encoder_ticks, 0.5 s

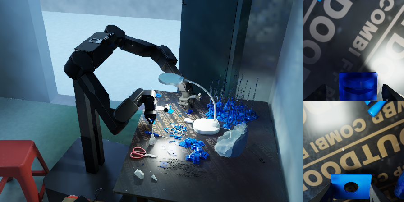R joints -54 23 86 -108 -54 -70 88, 364 -65 45, 6 1 -100, 24 -97 1, 40. L joints 59 -30 -80 79 72 31 -61, 536 161 23, 27 -9 -96, -28 -96 1, 61. Camera 880 -1461 1204, -29 77 -56, 94 35 0
1432,2305,3026,821,1436,1250,3053,40,2721,1704,1141,2948,2864,2403,1351,61

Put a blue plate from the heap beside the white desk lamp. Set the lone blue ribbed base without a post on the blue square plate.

1399,2261,3115,785,1348,1207,2999,29,2715,1709,1135,2943,2863,2400,1352,62
